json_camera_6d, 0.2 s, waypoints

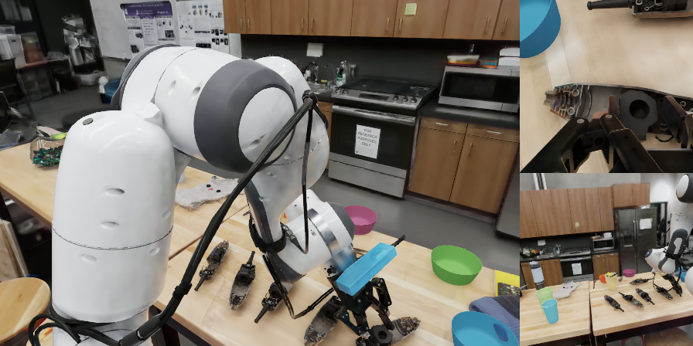R 261 338 740, 54 84 -3, -78 48 -39, 46. Camera 676, -4 -90 -43
{"arm": {"position": [0.261, 0.338, 0.740], "rotation": [0.314, -0.236, -0.920, -0.782, 0.485, -0.391], "gripper": 0.046}}

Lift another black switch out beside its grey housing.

{"arm": {"position": [0.260, 0.339, 0.738], "rotation": [0.314, -0.236, -0.920, -0.783, 0.484, -0.391], "gripper": 0.006}}
